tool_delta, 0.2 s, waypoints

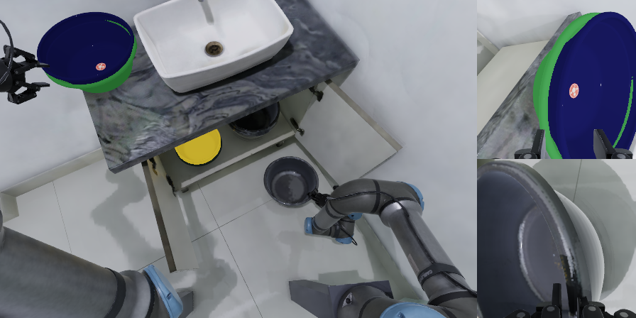R 397 1396 352, -37 82 44, 53 58 -63, 14. L -541 576 487, 21 74 65, 25 -68 69, 47. Camera 752, 0 93 38, 100 0 0

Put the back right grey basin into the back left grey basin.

R501499501500500500486 L499500500501500499501
